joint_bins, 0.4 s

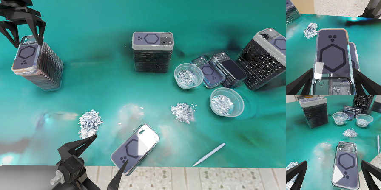R joints -17 4 19 -80 -9 9 31, 540 -47 156, 80 41 -43, 46 -89 1, 98. L joints 74 -47 -105 50 -26 -56 77, 436 372 190, -23 -68 -69, -94 35 -2, 70. Camera 606 -110 512, 20 40 -90, 89 -46 -1

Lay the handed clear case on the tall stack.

126 122 122 147 136 112 113 254 124 125 124 121 123 138 138 165
